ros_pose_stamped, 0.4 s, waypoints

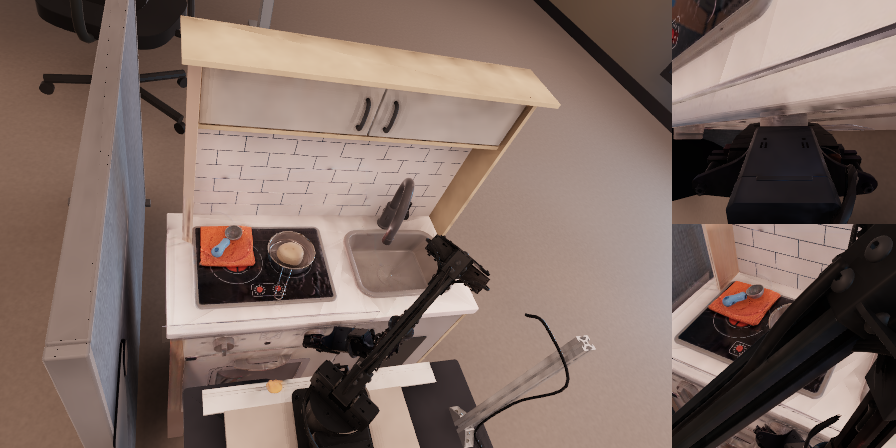R 173 -33 -63, 47 55 -69, 2 -79 -62, 41. Camera -207 237 764, 61 -33 -72, -20 -94 27
pose: {position: {x: 0.1730, y: -0.0333, z: -0.0626}, orientation: {x: -0.916, y: 0.068, z: -0.233, w: 0.319}}
gripper: {position: 0.0409}

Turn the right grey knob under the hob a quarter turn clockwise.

pose: {position: {x: 0.1746, y: -0.0345, z: -0.0641}, orientation: {x: -0.885, y: 0.095, z: -0.225, w: 0.396}}
gripper: {position: 0.0558}
